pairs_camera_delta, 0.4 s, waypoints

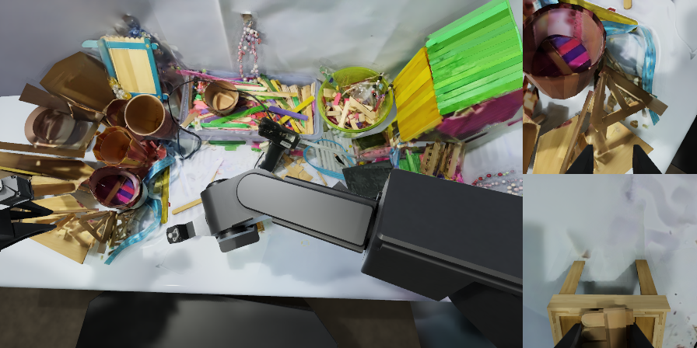R -49 94 519, -1 28 96, -31 -91 26, 25. L -331 71 403, 31 12 94, 41 88 -24, 22. Camera 603, 1 -27 -96

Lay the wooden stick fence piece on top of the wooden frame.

R: position x=-1 y=+0 z=+4 rotation rx=+0.1 ry=+0.8 rz=-0.3 grip=+13 | L: position x=+0 y=+1 z=+0 rotation rx=-0.3 ry=-0.3 rz=+0.4 grip=+1
